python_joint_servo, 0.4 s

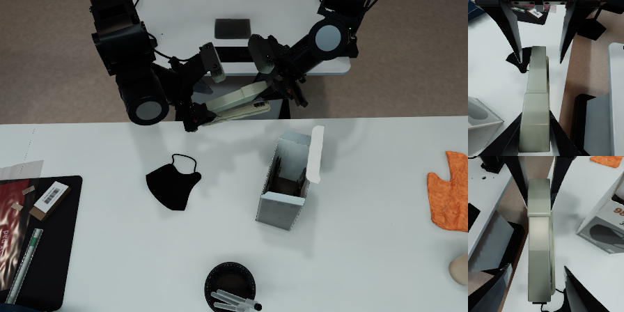R joints 22 112 101 -73 -43 -81, 324 -46 173, -20 67 -72, 96 27 -2, 63. L joints -27 85 66 -33 34 37, 301 47 178, 19 -73 -65, -96 -27 2, 28. Camera 729 -4 707, -47 0 -88, 1 100 0
right.servo_j([0.386, 1.949, 1.766, -1.268, -0.752, -1.414])
right.gripper.move(0.063)
left.servo_j([-0.468, 1.476, 1.154, -0.576, 0.588, 0.648])
left.gripper.move(0.028)

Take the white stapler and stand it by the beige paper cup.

right.servo_j([0.242, 1.741, 1.574, -1.191, -0.832, -1.315])
right.gripper.move(0.064)
left.servo_j([-0.313, 1.374, 1.083, -0.711, 0.678, 0.807])
left.gripper.move(0.000)
